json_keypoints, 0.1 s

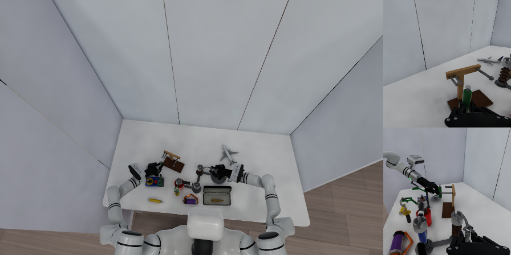R 386 -83 109, 34 82 -46, 92 -39 -1, 21. L 421 228 79, 64 -61 -47, -70 -71 -3, 16. Camera 27 21 1349, 46 1 -89, 1 -100 -1
{"right": {"points": [345.6, -181.4, 164.4, 367.4, -75.2, 109.0, 405.5, -91.2, 108.8]}, "left": {"points": [344.8, 300.9, 135.8, 408.7, 215.0, 78.6, 433.7, 240.2, 79.8]}}

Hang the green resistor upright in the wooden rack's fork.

{"right": {"points": [345.6, -181.4, 164.5, 367.1, -75.1, 109.0, 405.9, -91.3, 108.8]}, "left": {"points": [351.9, 297.1, 133.7, 421.9, 217.2, 76.9, 435.8, 231.6, 77.4]}}
